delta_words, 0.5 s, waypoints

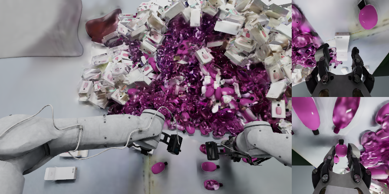R 354 777 111, 0 100 0, 0 0 100, 37. L 8 740 134, 0 100 0, -31 1 -95, 66. Camera 805, 0 90 43, 100 0 0

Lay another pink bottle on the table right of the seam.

R right 2 down 10 near 2 tipaway 0 open 12 L down 42 near 3 ccw 1 close 4
